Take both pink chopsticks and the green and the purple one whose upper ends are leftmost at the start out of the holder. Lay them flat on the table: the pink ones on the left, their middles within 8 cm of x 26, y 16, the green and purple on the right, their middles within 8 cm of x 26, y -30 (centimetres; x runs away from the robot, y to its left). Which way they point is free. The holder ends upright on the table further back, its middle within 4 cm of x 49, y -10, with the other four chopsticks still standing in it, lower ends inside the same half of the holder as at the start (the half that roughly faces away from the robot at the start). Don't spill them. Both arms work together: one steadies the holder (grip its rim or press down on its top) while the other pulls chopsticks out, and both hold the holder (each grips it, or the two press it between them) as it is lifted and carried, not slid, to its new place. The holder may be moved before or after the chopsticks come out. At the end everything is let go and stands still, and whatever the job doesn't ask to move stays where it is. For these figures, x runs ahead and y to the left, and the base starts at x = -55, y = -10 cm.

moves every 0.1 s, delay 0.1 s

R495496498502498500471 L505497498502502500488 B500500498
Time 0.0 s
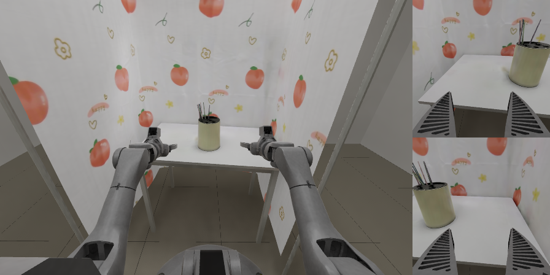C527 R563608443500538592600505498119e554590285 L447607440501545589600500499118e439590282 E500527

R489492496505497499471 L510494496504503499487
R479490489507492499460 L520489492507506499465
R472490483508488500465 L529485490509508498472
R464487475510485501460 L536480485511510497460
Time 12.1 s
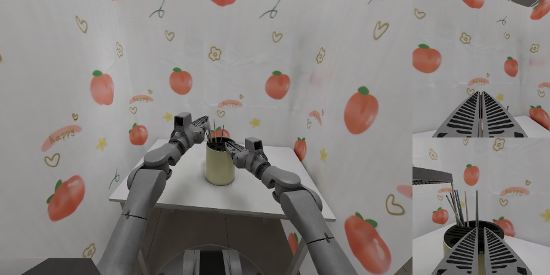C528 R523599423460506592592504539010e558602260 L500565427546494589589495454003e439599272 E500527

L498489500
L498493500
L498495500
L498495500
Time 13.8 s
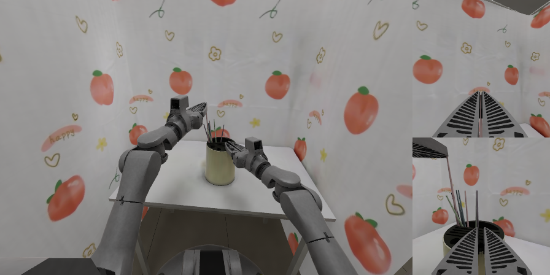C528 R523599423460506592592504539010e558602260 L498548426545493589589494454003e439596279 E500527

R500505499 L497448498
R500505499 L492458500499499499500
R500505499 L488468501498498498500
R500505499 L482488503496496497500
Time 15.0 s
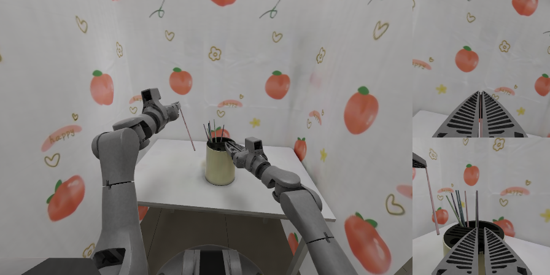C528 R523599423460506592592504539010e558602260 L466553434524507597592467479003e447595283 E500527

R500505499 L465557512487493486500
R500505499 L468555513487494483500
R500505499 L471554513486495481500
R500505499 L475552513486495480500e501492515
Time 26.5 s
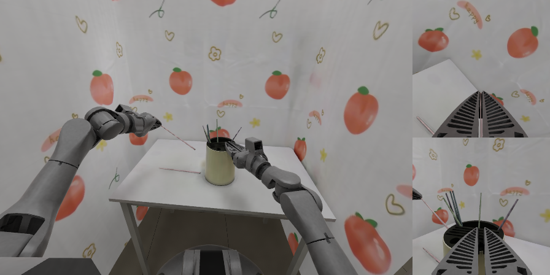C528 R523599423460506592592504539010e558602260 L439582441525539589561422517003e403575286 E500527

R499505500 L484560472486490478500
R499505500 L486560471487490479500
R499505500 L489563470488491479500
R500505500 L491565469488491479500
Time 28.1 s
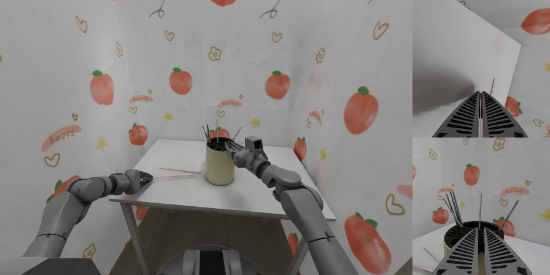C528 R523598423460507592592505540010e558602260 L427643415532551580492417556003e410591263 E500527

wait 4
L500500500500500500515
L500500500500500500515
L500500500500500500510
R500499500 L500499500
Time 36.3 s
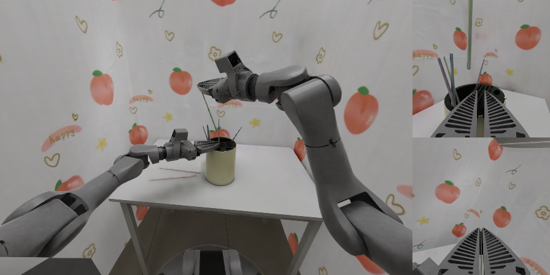C528 R494530413439510578571463560003e567582301 L512596420591512539540501408011e415568305 E500527

R554522494499506504500 L499505500
R555524493499506504500 L499505500
R555527494498507504500 L499505500
R555526494499506505500 L499505500
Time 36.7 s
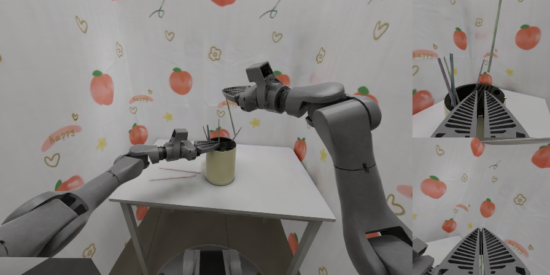C528 R518536412447507584579468552003e572590290 L512596420591512539540501408011e415568305 E500527

R552528499498507507500 L499505500
R548531503497508509500 L499505500
R545532512495509513500 L499505500
R542535518494510515500 L499505500
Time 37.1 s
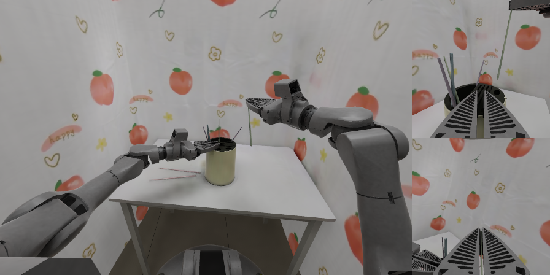C528 R541546413457504590588479543003e571597278 L512596420591512539540501408011e415568305 E500527

R537537525493512519500 L499505500
R534539531492513522500 L499505500
R530539534491513524500 L499505500
R529536536492514525500 L499505500
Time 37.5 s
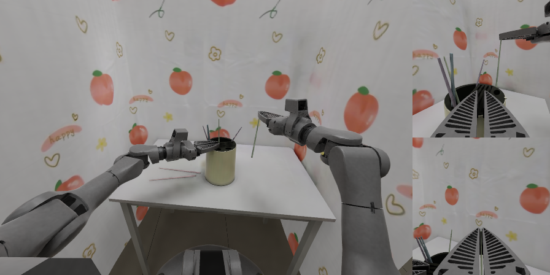C528 R557562424473505596596508527003e558598276 L512596420591512539540501408011e415568305 E500527

R528536537492514525500 L499505500
R526535537492513525500 L499505500
R525533536492513525500 L499505500
R524532536493513525500 L499505500
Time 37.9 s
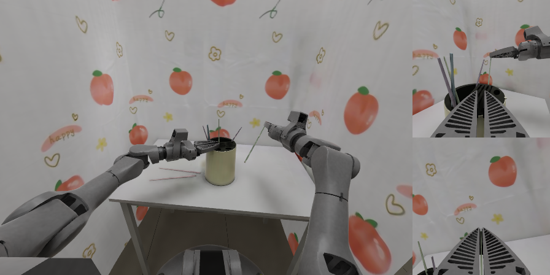C528 R573582440494513599589547499003e542590286 L512596420591512539540501408011e415568305 E500527

R521532529493513525500e489478527 L499505500
R519533523492513525500e495480524 L499505500
R523539512491512523500 L499505500
R517538507492511524500 L499505500
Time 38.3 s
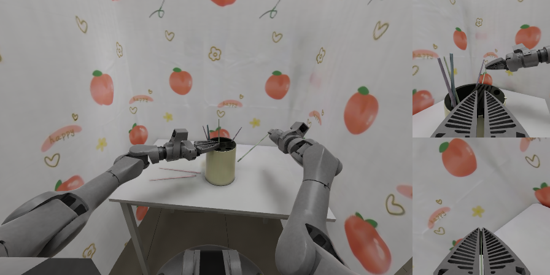C528 R583597448505524597568570479003e538582295 L512596420591512539540501408011e415568305 E500527

R513539500491511525500 L499505500
R509538496491510525500e501486514 L499505500
R508537494491510525500e506491512 L499505500
R518544490490512523500 L499505500
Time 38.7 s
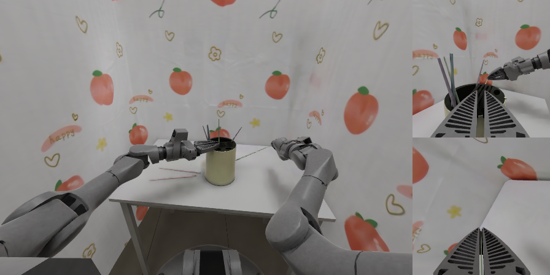C528 R590615446509541591534584459003e537575303 L512596420591512539540501408011e415568305 E500527

R516540493491511522500 L499503500
R510536496493509521500 L499501500
R508529498495507516500e518497509 L499499500
R509527499496506512500e519503504 L499497501
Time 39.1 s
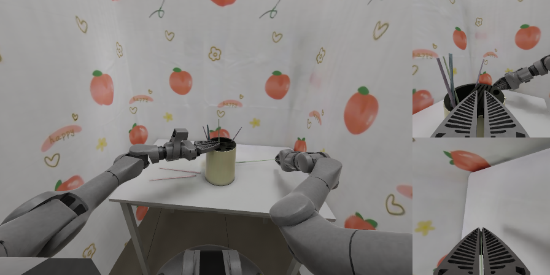C528 R596634442507555583501583445003e541570309 L512596419591512539539501408011e415567305 E500527

R509528496496504508500 L498498501
R507523497497503505500 L497499502
R503511501 L497500502
R502506502e505508495 L498500502
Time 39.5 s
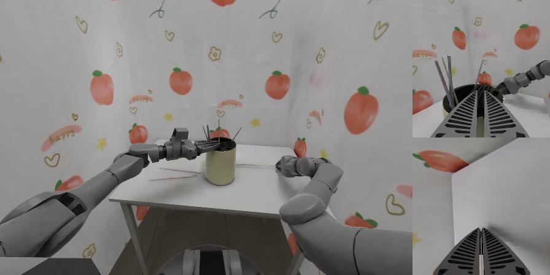C528 R598644441505560580490580441003e547571310 L513595419591513539539501408011e414567305 E500527

R502502501e504508495 L498500502
R503506497 L497500502
L498499502
L499499502
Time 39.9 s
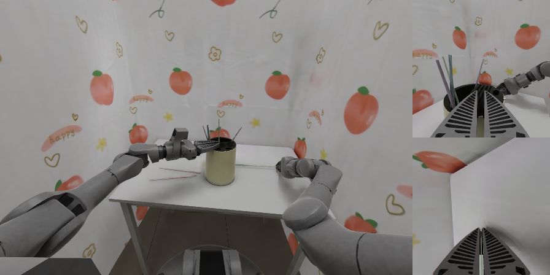C528 R599645441505560580489580441003e548573309 L512595419591513539539501408011e414567304 E500527

hold
hold
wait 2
R500499500500500500516
R500499500500500500516
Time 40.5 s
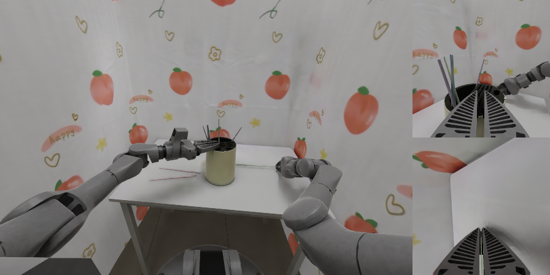C528 R599645441505560580489580441005e548573309 L512595420591513539540500408011e414567305 E500527

R500499500500500500510
hold
R500497499e501508493
R499494497e500510491
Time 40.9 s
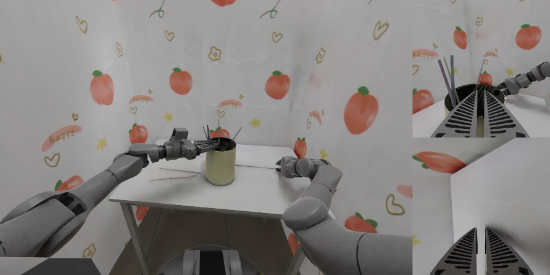C528 R598644442505559580489580442017e548574308 L512595420591513539540500408011e414567305 E500527

R500494490501499497500
R494487492502497495500
R480480492504492491500
R473475492506489488500e489522472
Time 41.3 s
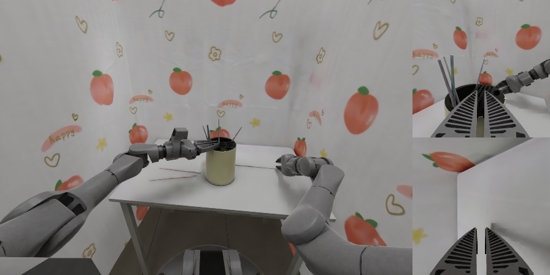C528 R596638440505556582496583444017e545578303 L512595420591513539540500408011e414567305 E500527

R465475490508487484505e493529464
R465477488508485481505
R462477487509484479500
R461474488510484478500
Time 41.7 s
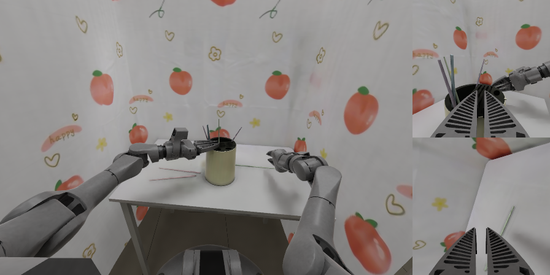C528 R580624438500544590526587457021e542587291 L512595420591513539540500408011e414567305 E500527

R460475486510486477500e513527456
R462473484510487476500e519526456
R468472480510489476500
R467469481511490475500
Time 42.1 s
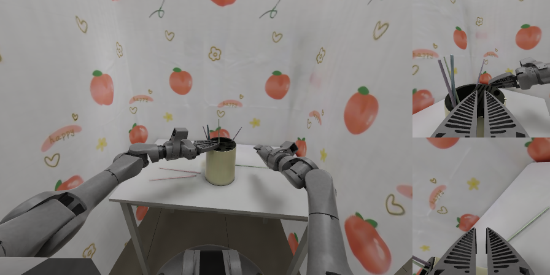C528 R561611433492531595560577480021e546596275 L512595420591513539540500408011e414567305 E500527

R463466481512491474500
R462466480512491474500
R459467481512491474500
R458470483512491474500
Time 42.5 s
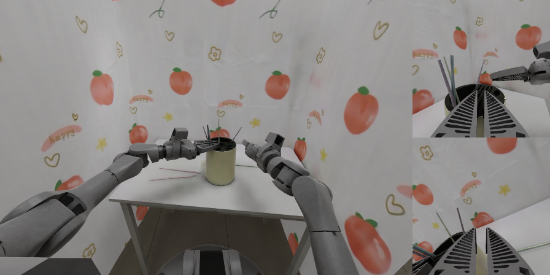C528 R541595424486516598588547505021e553601261 L512595420591513539540500408011e414567305 E500527

R453473485511492474500
R451475487511492473500
R450476490510493473500
R450476492510494473500
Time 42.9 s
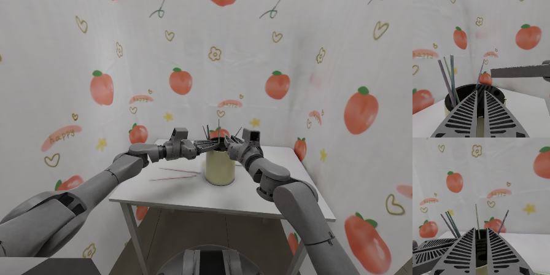C528 R521587418479509597597515520021e560603258 L512595420591513539540500408011e414567305 E500527

R455480498509495476500
R462482504508496480500
R473486509506497485500
R482489511505498489500
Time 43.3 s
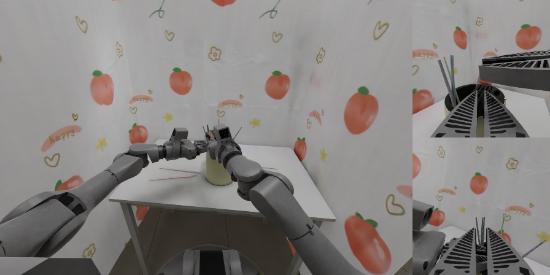C528 R501581416473505596594482528021e564601265 L512595420591513539540500408011e414567305 E500527

R491493511503500493500
R497496511502501497500
R501497507
R502496504
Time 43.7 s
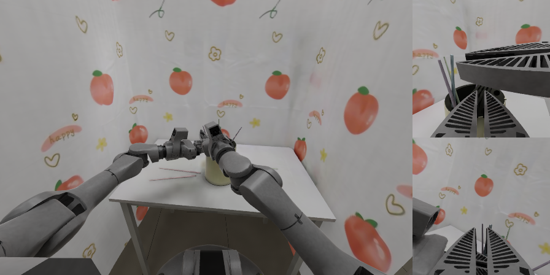C528 R497579420472504596592474528021e564600271 L512595420591513539540500408011e414567305 E500527

R502496502
R502497502
R502497502
R502497502
R501497501
hold
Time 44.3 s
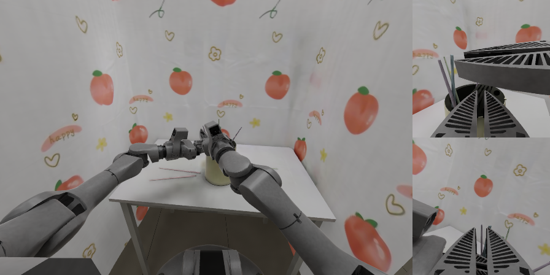C528 R497579420472504596592474528021e564600271 L512595420591513539540500408011e414567305 E500527

hold
hold
R498500508499500500495 L500501500
R497502516498501500495 L500502500
R496503516499501500495
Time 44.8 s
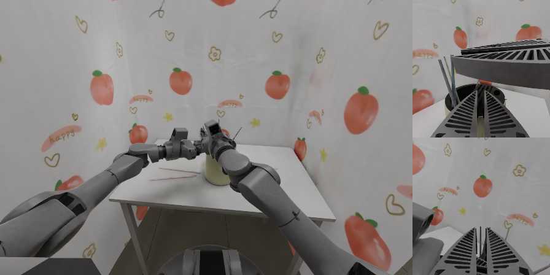C528 R497578424474504596593474527016e562599273 L512596420591513540540500408011e414567305 E500527

R495503513
R495501510
R496500509
R496500507
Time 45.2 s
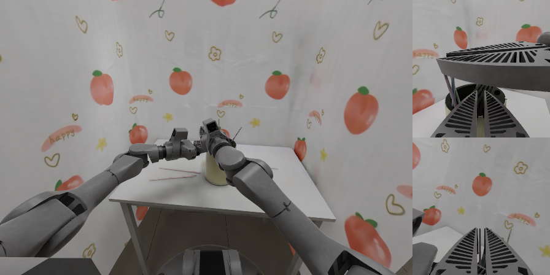C528 R496579428474504597593474526014e560598276 L512596420591513540540500408011e414567305 E500527

R496501504
R496501501
R497501500
R497501500499499500495
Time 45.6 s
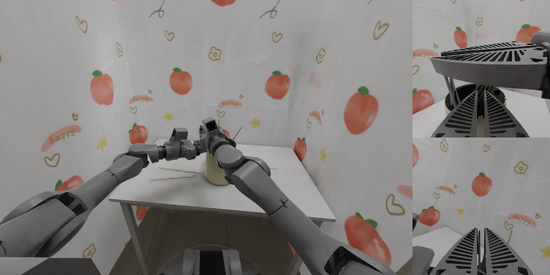C528 R496579429474504597593474526014e559597278 L512596420591512540540500408011e414567305 E500527

R497502499499499500495
R497503499499499500495
R498502499499499500495
R499502499
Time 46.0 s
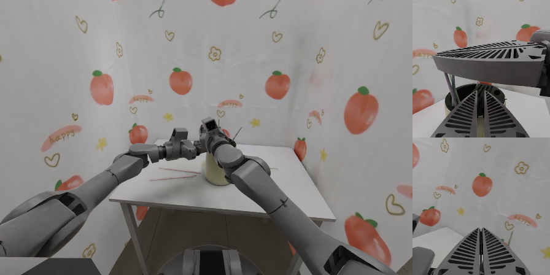C528 R495579429474504596593474526002e559597278 L512596420591513540540500408011e414567305 E500527

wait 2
R500501500500500500505
R499497500 L500503500
R498494500 L500506500
R495484499 L500505500
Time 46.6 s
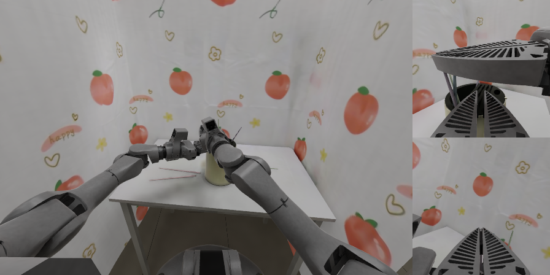C528 R495579429473505596593474527002e559597279 L512596420591512539540500408011e415567305 E500527

R492476498 L500505500
R489465497 L500505499
R488458497 L499505499
R486451497 L499505499
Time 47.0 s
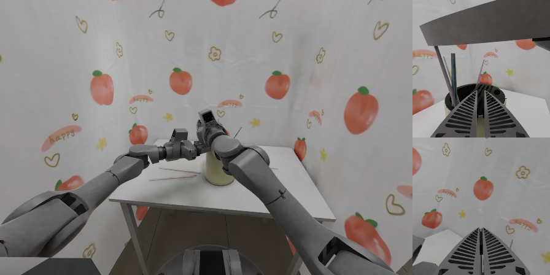C528 R492570428473506596592473527002e556595283 L512596420591512539540501408011e415567305 E500527

R484448497 L499505500
R483446496 L499504500
R484445496 L499504500
R484445496 L499504500
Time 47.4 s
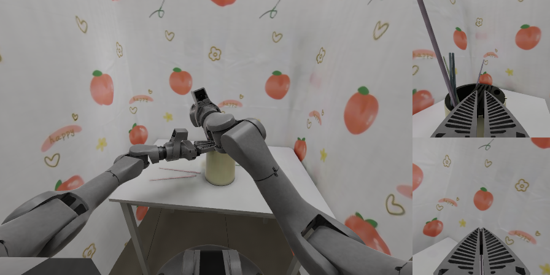C528 R486551427473506596592473527002e548589292 L512596420591512539540501408011e415567305 E500527

R484444496 L499504500
R489448497502500503500 L499504500
R495452499502501504500 L499504500
R508464503503502508500 L499504500
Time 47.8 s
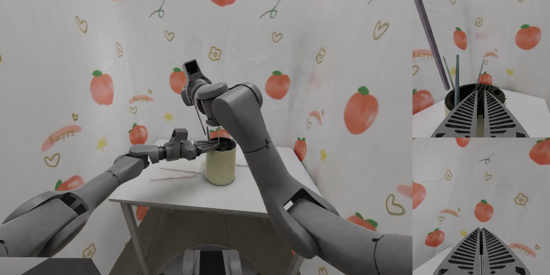C528 R480532425473504596593475527002e539580299 L512596420591512539540501408011e415567305 E500527

R517471506504503512500 L499504500
R533485511505504518500 L499504500
R543496513506504522500 L499504500
R555509516507504525500 L499504500
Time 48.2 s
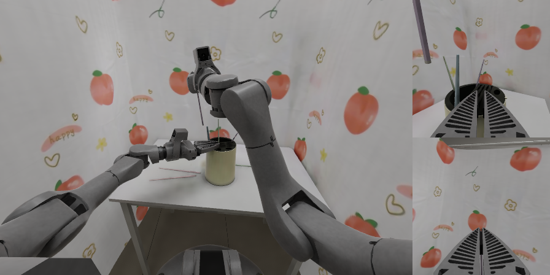C528 R489521429477493597597493523002e537581297 L512596420591512539540501408011e415567305 E500527

R560515518508504526500 L499504500
R562521519507506526500 L499504500
R561521518506506527500 L499504500
R559523516504507526500 L499504500
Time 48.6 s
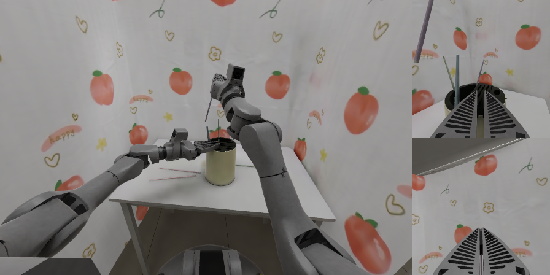C528 R513524436489476596595527518002e540590285 L512596420591512539540501408011e415567305 E500527

R559525516503508524500e495503491 L499504500
R556528516500510521500e497500498 L499504500
R560531516498513519500 L499504500
R557533514496513518500 L499504500
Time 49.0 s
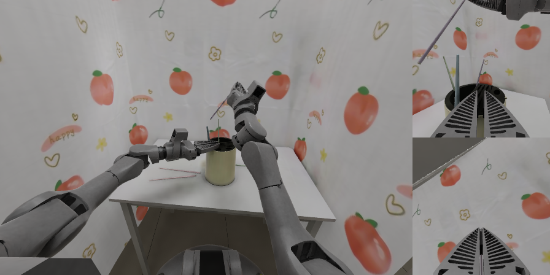C528 R539536444512474596581558506002e537590282 L512596420591512539540501408011e415567305 E500527

R555534514494513517500e496492511 L499504500
R553534513493514517500e501492516 L499504500
R556532513493514516500 L499504500
R551535508494512516500 L499504500
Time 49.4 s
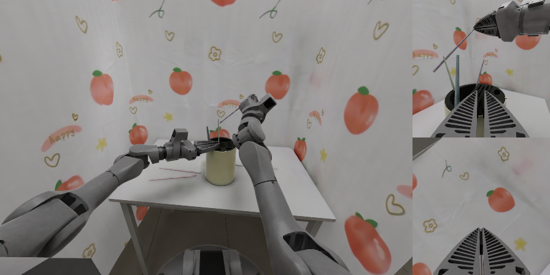C528 R558550450532487594566574487002e535588286 L512596420591512539540501408011e415567305 E500527

R543538504494511517500 L499504500
R537545497493509517500e507499507 L499504500
R531547492493507517500e513505502 L499504500
R530550484493505515500 L499504500
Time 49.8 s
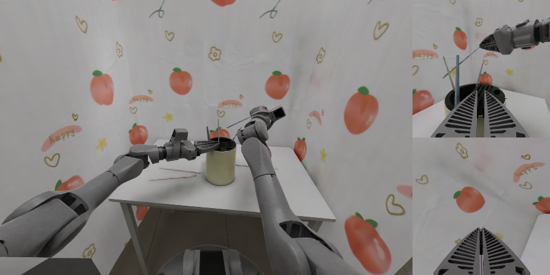C528 R575569450545508589541586471002e534585289 L512596420591512539540501408011e415567305 E500527

R525557479493503516500 L499504500
R519562475492502517500 L499504500
R516564474492501517500e509514482 L499504500
R516563474493501517500e513515482 L499504500
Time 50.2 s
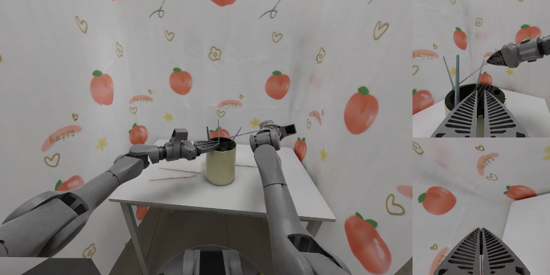C528 R582589443543526586521590462002e536588285 L512596420591512539540501408011e415567305 E500527

R522562473492502515500 L499504500
R521562472492502516500 L499504500
R517562473492502516500 L499504500
R515561475493502515500 L499502500
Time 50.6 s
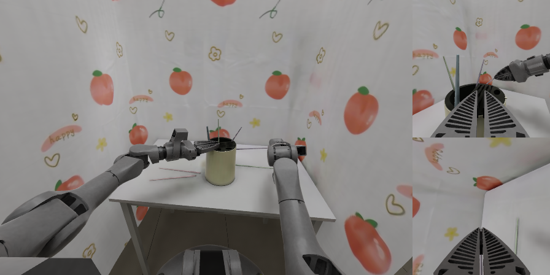C528 R589613434536544582499589453002e540593280 L512596420591512539540501408011e415567305 E500527

R513558477493501514500e514509490 L499500500
R510553481494500511500e516509491 L499498500
R515547482495501508500 L499496500
R509536488497501505500 L499497501
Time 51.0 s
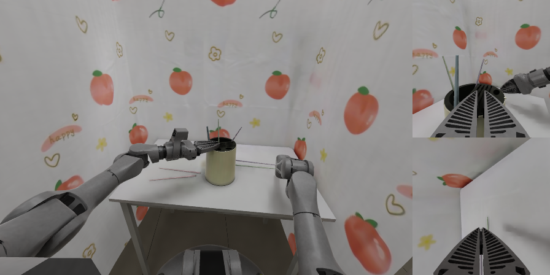C528 R593634426527556578483583447002e544595277 L512596420591513539539500408011e414567305 E500527

R505528492498501503500 L498498501
R503519495 L498498501
R503514497e508503497 L498498502
R502508498e508503497 L498498502
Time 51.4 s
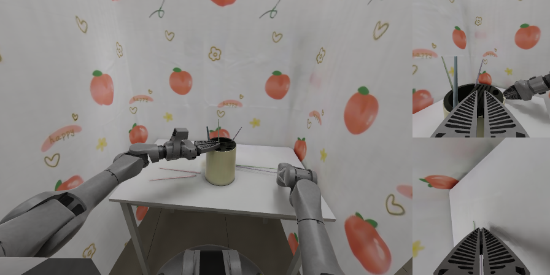C528 R594643424525558577479581445002e545596276 L513596419591513539539501408011e414567305 E500527

R505505497 L498498502
R503503497 L499498502
R501503498 L499498501
R501502498
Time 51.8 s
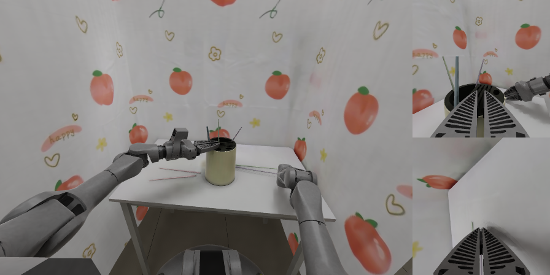C528 R595644424525559577479581445002e547597275 L512595420591513539540501408011e414567305 E500527

R501502498
R501502498
hold
hold
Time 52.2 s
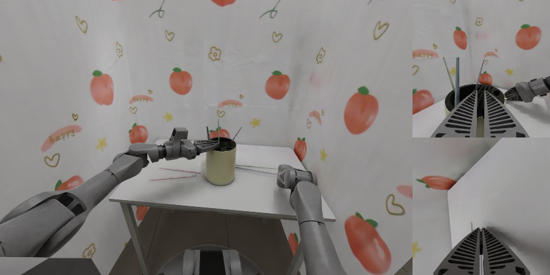C528 R595645424525559577479581445002e547597275 L512595420591513539540500408011e414567304 E500527

hold
R500500500500500500517
R500500500500500500517
R500499500500500500511
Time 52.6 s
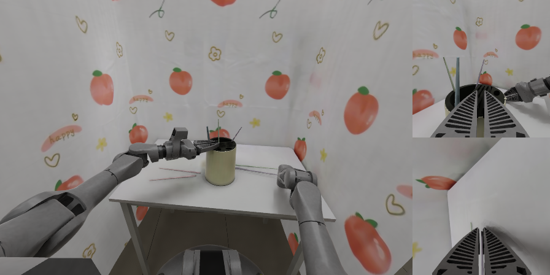C528 R595645424525559577479581445016e547597275 L512595420591513539540500408011e414567304 E500527

hold
R500498499 L500498500499499499500
R499495497 L499496500
R494492499501497499500e506504492 L496495497496497498507
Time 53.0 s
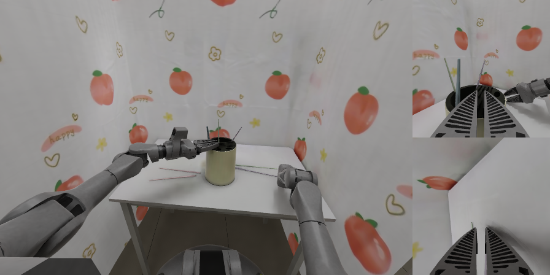C528 R595644423525559577479581445017e547597274 L512594420591512540540499409011e413568303 E500527

R488491502503495499500e508505490 L493492495493495496507
R483488504506492498496 L489493490489494494518
R474484507509489498500 L485493488486492492516
R463483507512486497495 L481498487482489491525
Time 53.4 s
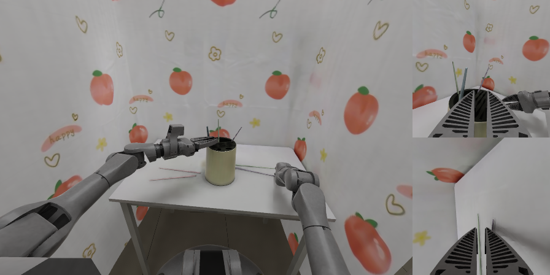C528 R587638425518551584486586451013e550599269 L507587419587509548549482415029e407571295 E500527

R455482506513483496500 L480503486480488489519
R450479500513482497500 L479514491480488489521
R448475497513482497500 L479522496481487489514
R449472493512483498500 L479530504483487488512
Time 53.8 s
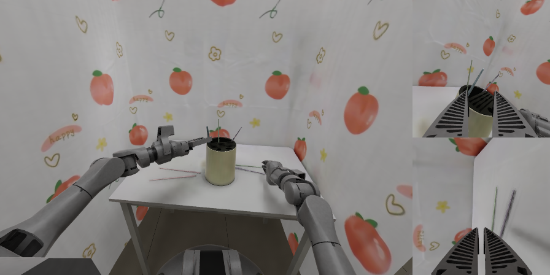C528 R570629427500535594498594465011e554601263 L497588417579509560557455432055e402576284 E500527

R451470491512484500500 L481537509484487488507
R456474494511486501500 L482539514484486486500
R461481497509489501500 L486536514486486484500e525525488
R470488500506492502500e496499504 L490528511486487482500e527525487
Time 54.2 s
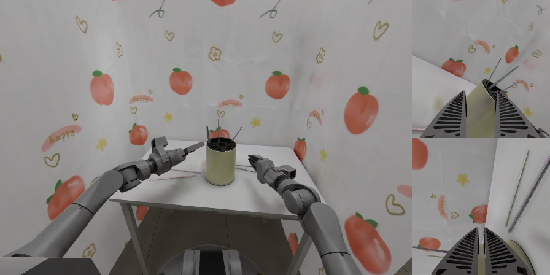C528 R551617424481519596504598482011e557602259 L488601423568511573558431456063e407584277 E500527

R477492502504494502500e494499507 L494521507486488481500
R486496506503497501500 L498514502486489479500
R491501506 L500509499486488478500
R493501504 L502505498487488478500
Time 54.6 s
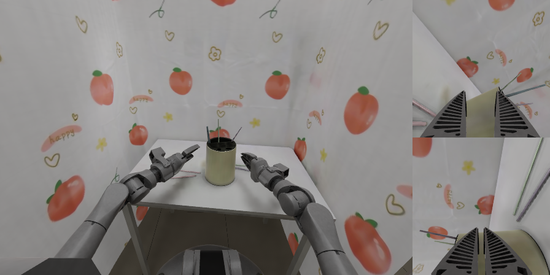C528 R543615425474513596502599487011e556602260 L484609426556509582541411482063e417592272 E500527

R498499502 L504504499488489478500
R500498502 L507506502489491482500
R500498502 L509507504491492485500
R500499501 L510506505494494489500
